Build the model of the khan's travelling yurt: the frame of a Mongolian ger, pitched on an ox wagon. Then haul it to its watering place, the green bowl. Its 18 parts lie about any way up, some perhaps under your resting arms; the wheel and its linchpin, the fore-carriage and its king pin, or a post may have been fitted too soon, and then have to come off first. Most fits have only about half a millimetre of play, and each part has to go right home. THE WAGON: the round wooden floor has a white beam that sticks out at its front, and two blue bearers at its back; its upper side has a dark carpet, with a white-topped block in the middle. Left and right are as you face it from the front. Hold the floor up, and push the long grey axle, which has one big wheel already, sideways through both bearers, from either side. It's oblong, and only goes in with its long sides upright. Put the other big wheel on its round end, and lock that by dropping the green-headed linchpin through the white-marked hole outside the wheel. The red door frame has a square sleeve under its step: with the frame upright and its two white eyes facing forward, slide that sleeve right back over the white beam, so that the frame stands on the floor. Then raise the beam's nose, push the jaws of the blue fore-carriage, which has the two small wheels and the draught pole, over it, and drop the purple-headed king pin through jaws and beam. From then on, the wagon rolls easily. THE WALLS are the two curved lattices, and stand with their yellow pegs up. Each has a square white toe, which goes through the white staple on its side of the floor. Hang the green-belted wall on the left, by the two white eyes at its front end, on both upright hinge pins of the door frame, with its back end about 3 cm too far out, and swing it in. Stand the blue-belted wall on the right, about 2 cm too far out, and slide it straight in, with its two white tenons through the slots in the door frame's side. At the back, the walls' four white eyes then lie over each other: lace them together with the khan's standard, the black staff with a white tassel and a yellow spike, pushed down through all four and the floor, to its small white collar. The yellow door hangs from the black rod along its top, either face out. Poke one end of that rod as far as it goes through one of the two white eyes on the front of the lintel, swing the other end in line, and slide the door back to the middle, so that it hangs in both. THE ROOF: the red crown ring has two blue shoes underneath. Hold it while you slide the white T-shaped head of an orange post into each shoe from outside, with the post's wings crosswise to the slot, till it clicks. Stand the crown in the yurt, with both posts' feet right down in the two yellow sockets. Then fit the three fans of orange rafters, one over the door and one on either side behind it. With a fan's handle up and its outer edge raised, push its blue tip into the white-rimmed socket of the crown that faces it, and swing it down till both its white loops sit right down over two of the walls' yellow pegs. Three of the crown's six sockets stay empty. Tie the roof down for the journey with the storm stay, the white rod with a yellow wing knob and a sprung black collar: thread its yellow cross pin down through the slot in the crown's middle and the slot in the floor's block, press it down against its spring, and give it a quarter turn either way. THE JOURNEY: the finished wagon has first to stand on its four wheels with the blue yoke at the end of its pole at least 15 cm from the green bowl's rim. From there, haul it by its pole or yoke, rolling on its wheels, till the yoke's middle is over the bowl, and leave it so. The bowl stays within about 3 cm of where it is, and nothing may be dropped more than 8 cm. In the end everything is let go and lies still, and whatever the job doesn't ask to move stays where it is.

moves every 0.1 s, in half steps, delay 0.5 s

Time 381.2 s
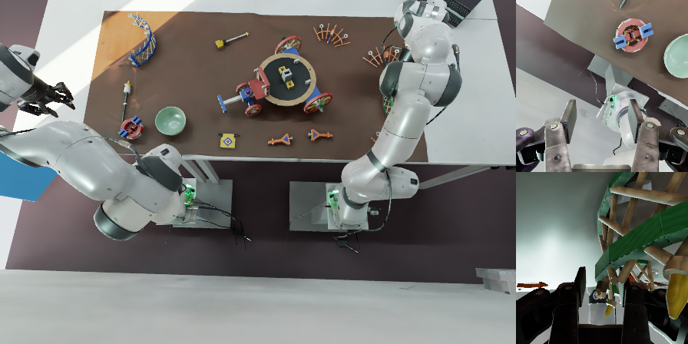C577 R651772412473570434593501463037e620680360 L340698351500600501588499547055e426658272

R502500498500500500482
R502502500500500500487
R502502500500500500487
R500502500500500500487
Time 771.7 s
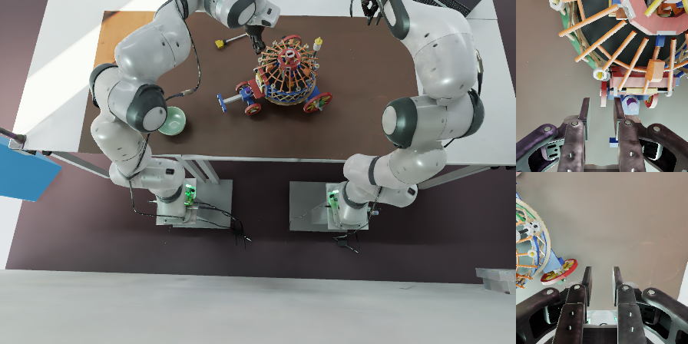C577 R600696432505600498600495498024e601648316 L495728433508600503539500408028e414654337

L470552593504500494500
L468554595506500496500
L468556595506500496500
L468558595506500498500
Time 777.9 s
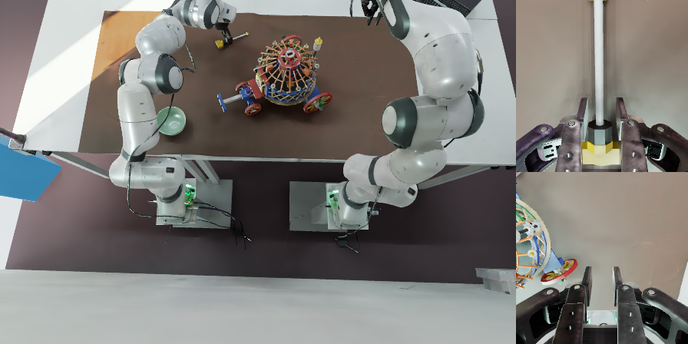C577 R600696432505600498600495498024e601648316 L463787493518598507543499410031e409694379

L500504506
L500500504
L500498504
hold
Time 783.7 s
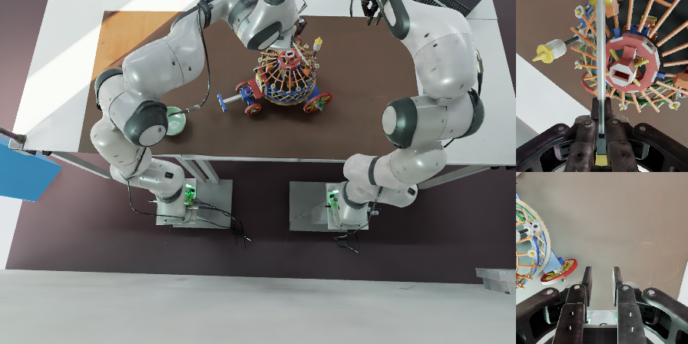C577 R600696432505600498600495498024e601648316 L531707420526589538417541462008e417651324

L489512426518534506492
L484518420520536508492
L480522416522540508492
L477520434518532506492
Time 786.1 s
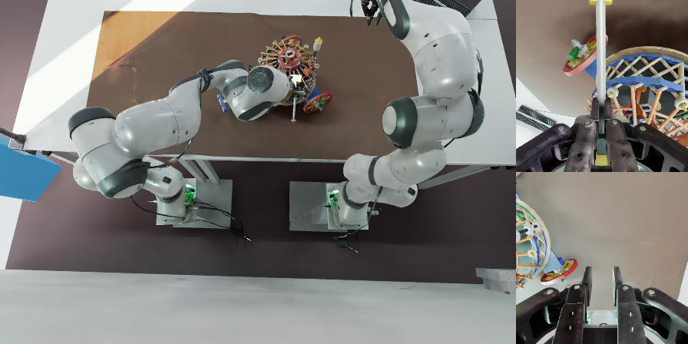C577 R600696432505600498600495498024e601648316 L534727379540583538410530530008e410647296

L486514502508504500492
L486514502508504500492
L484512502506504502492
L486506504506502502492
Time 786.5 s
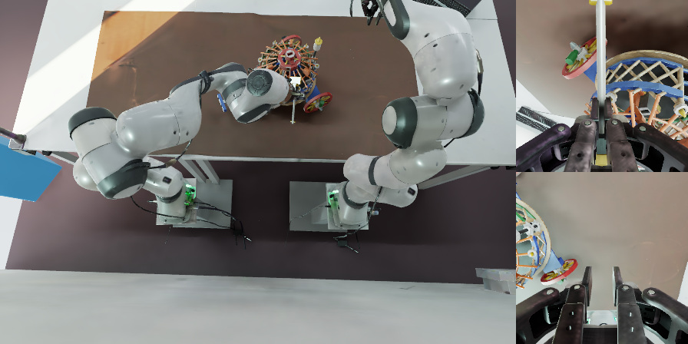C577 R600696432505600498600495498024e601648316 L533729379541583538410531530008e410647296

L488498504
L490494504
L492492504
L494494502
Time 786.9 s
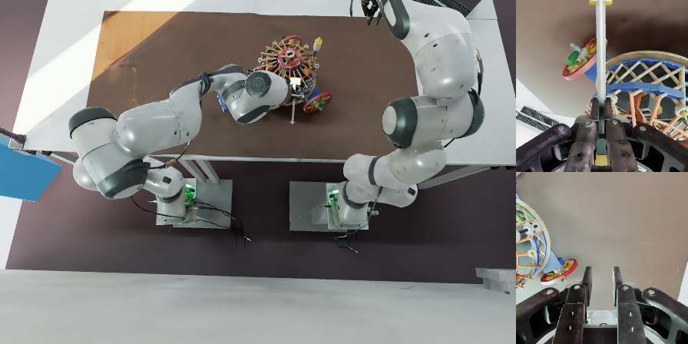C577 R600696432505600498600495498024e601648316 L533731379542583538410530533008e410647296

L498498502
hold
hold
R472504487494490508500
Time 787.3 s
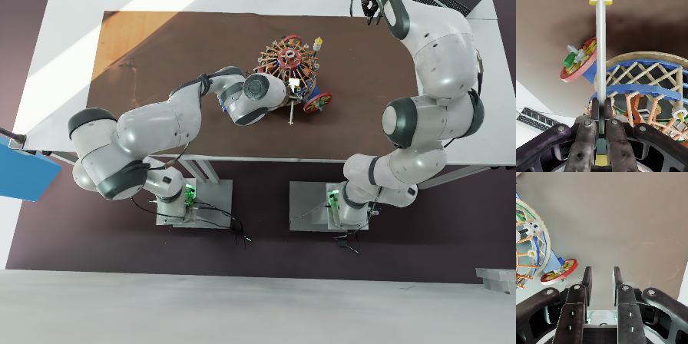C577 R600696432505600498600495498024e601648316 L532731379542582539410529533008e409647295

R446508475486478514500
R421512464478466520505
R405514462474460523505
R399514464471458527507
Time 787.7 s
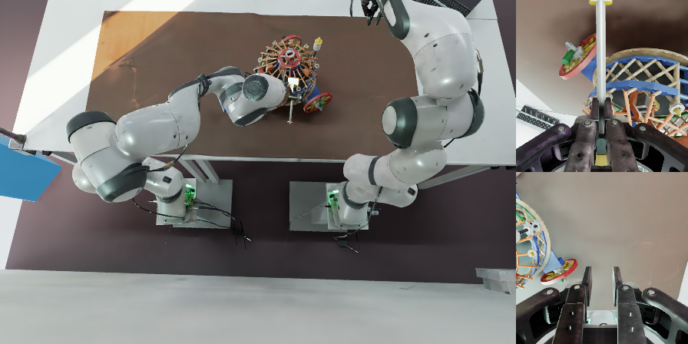C577 R600696432505600498600495498024e601648317 L531730379541582540410529533008e409647294

R397514466471458529500
R399512466471458531505
R399512464471458531500
R399510464471458531505
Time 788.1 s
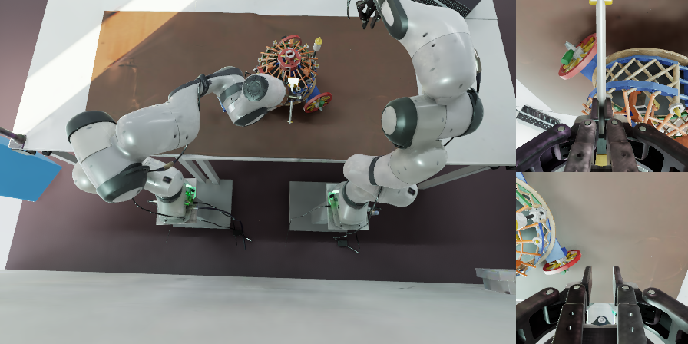C577 R591698427501599488599500512029e601649319 L531730379541582540410529533008e409647294

R397510462471456529500
R397510462471456529505
R397510462471456529500
R397510462469458531500
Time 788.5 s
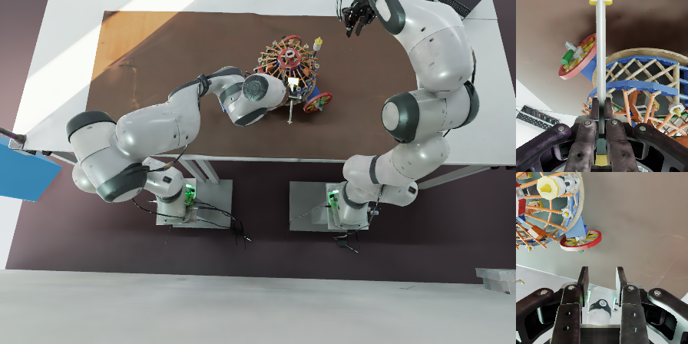C577 R580700422495597476595512528034e602650324 L531730379541582540410529533008e409647294

R399508462469458531500
R399508462469458531500
R399508462467458531500 L502498498
R397508460467458529500 L502496498
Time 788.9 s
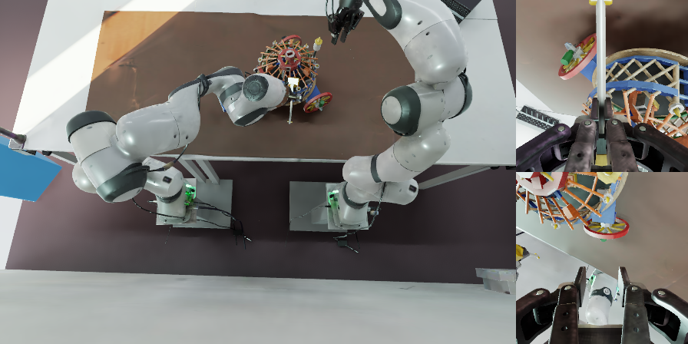C577 R566703416492592461586526544039e603653331 L531730379541582540410529533008e409647294

R397508460467458529500 L502496500
R403510460469462529500 L502496500
R415512460473466527500 L502496500
R431510465478472524500 L502496500
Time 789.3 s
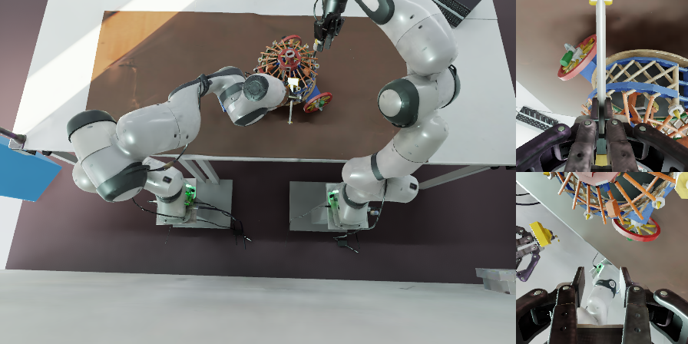C577 R552705409492584446571543556039e601659341 L531731379541582540410529533008e409647295

R449510465482480518500
R461508465486484516500
R471506467490488514500
R475506467492490512500
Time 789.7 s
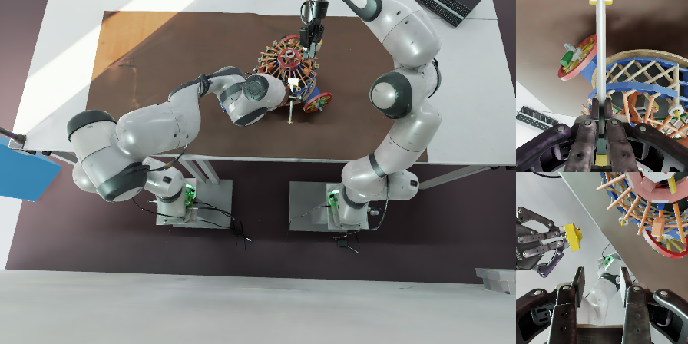C577 R541708405495576435557555560039e599665349 L531731379541582540410529533008e409647295

R477508466492492510500
R477512466492492508500
R479514466492494508500
R479514466492494508500
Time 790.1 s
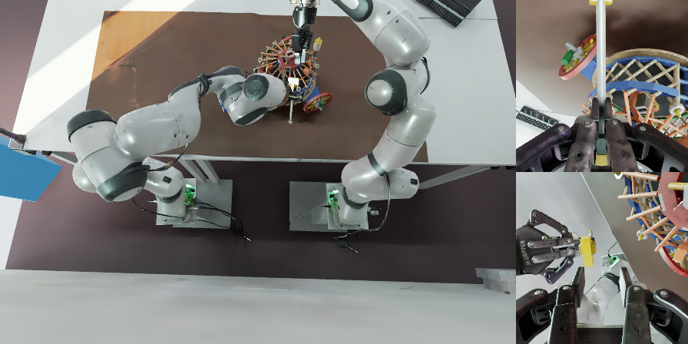C577 R535710402496572431549562561039e597668352 L532730379541582540410529533008e409647295

R479512470494494508500
R481510474496496508500
R482506478498498506500
R484504482498498506500
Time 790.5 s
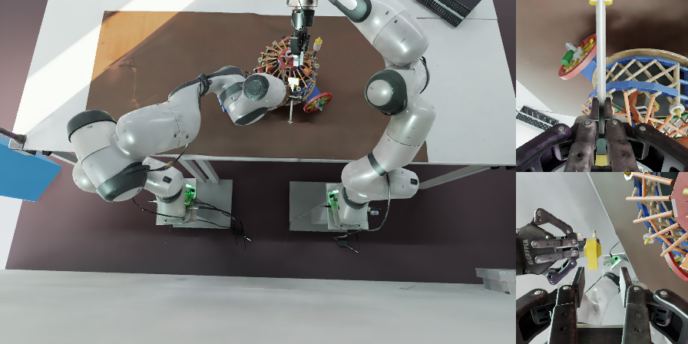C577 R534711399497570429546564561039e597668352 L532730379541582540410529533008e409647295

R486504482498498506500
R486504482498498506500
R488504484
R494502488
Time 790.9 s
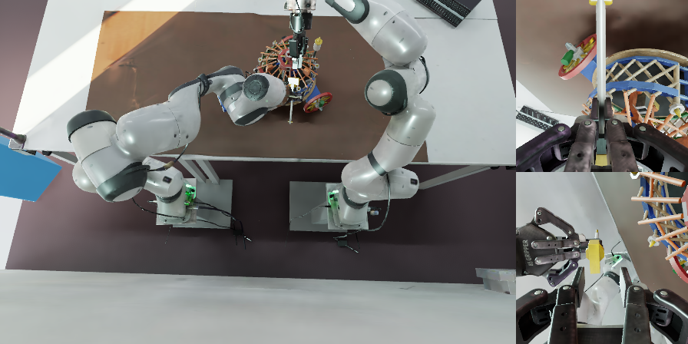C577 R533712398498569428545565561039e597668352 L532730379541582540410529533008e409647295

R500500492
R504498496
R506498500
R506500502
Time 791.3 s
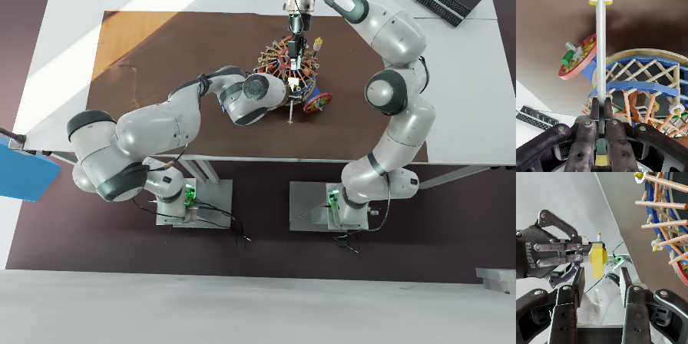C577 R531713397496568427543567560039e597667352 L532730379541582540410529533008e409647295

hold
hold
hold
hold
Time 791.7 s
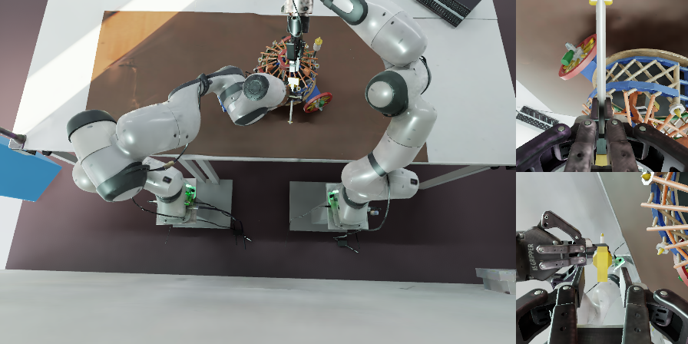C577 R531712395497569427543567561039e597666350 L532730379541582540410529533008e409647295

hold
hold
hold
hold
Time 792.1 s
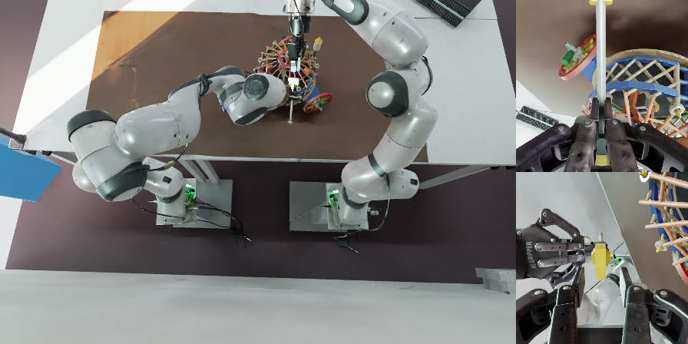C577 R531713395496568427543567561039e597665349 L532730379541582540410529533008e409647295

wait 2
R496512488
R494520478
R497528470
R501526466
R507516472
R510510476
R510508478
R508510478
R506510478
R506512478
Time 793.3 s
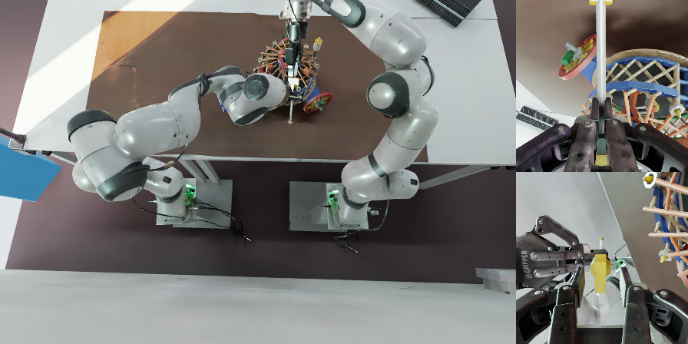C577 R530717392496568426542568560039e597664348 L532730379541582540410529533008e409647295

R506510478
R506506484
R506500488
R506498492
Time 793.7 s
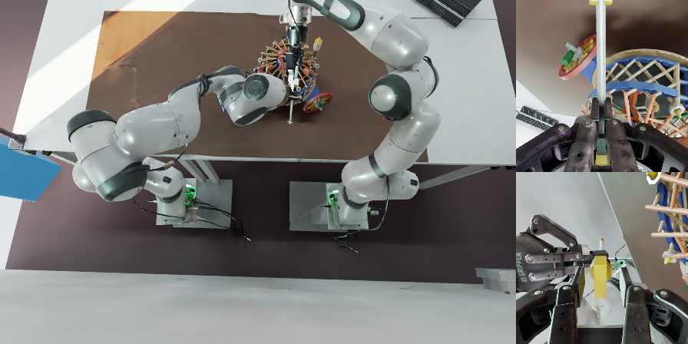C577 R530719390496568427543568560039e597662346 L532730379541582540410529533008e409647295

R504496492
R504496494
R504496494
R504496494
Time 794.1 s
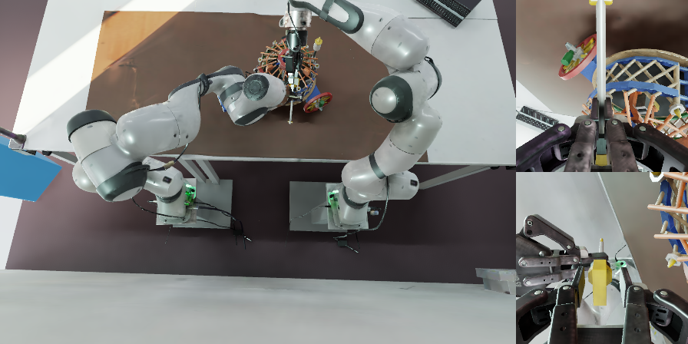C577 R530720388496568427543567560039e598661344 L532730379541582540410529533008e409647295

R502496496
hold
hold
hold
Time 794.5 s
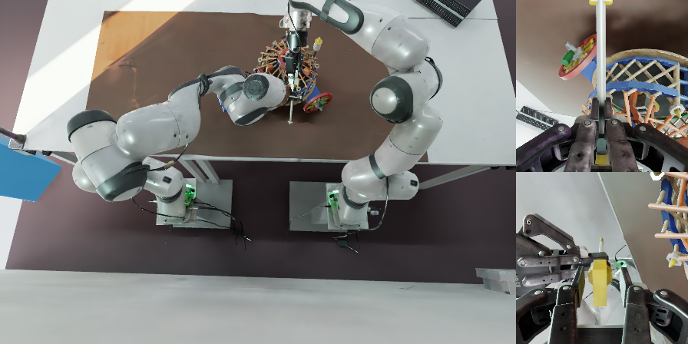C577 R531720388496568427543567560039e598660343 L532730379541582540410529533008e409647295

R500502502498500500461
R500502502498500500462
R500500502498500500463
R500500502498500500476
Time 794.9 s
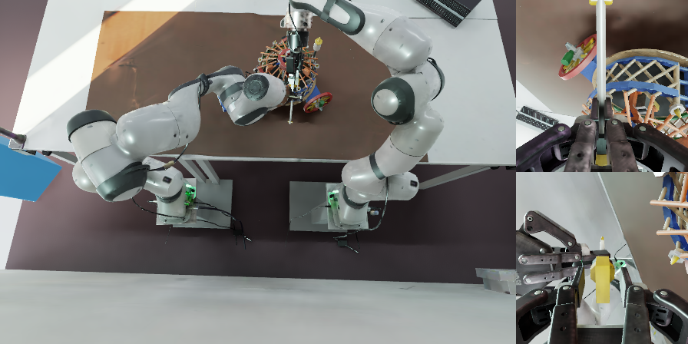C577 R531720387497569427543567561039e598660342 L532730379541582540410529533008e409647295

R500500502498500500476
R500500502498500500476
hold
hold
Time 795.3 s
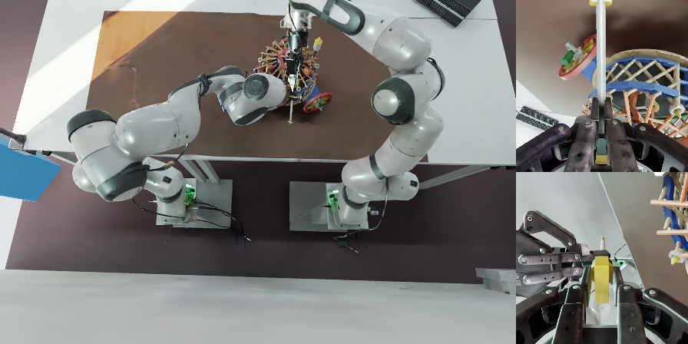C577 R531720387497569427543567561025e598660342 L532730379541582540410529533008e409647295

R500500502498500500514
R500500502498500500510
R500500502498500500510
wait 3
R500496502
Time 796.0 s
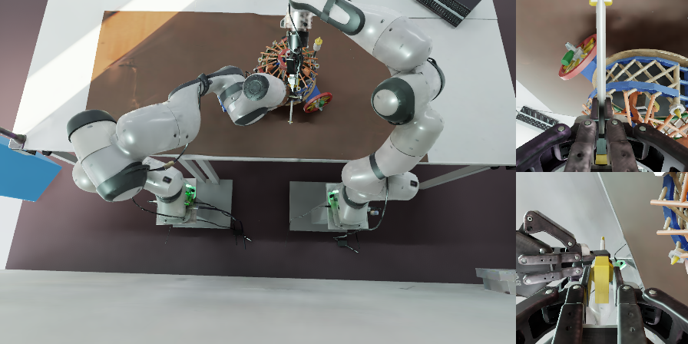C577 R531720387496569427543567561032e598660342 L532730379541582540410529533008e409647295

R500494502
R498494502
R498496502
hold
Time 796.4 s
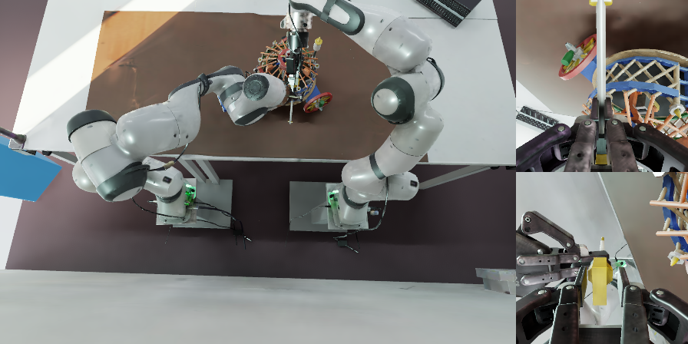C577 R531721387496568427543567560035e598660343 L532730379541582540410529533008e409647295

R498498504
R498496506
R498496506
R498498504
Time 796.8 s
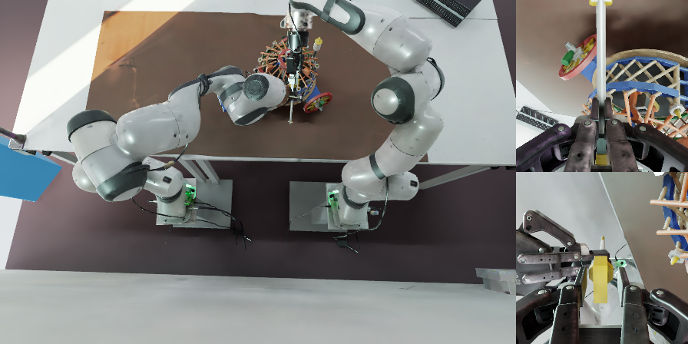C577 R531720388496568427543567560035e598660343 L532730379541582540410529533008e409647295

hold
hold
hold
hold
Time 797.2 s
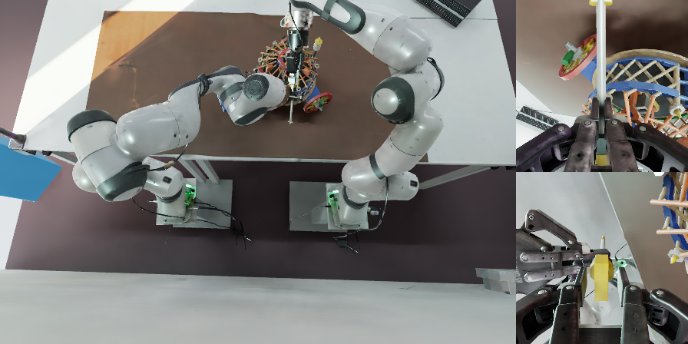C577 R531719388496568427542568560035e598660343 L532730379541582540410529533008e409647295

hold
hold
hold
hold
hold
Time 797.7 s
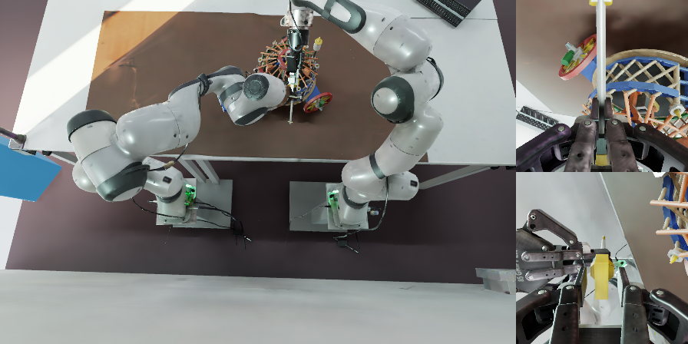C577 R531719388496568427542568560035e598660343 L532730379541582540410529533008e409647295

hold
R502500502500500498466
R502500502500500498466
R502502502502500498468
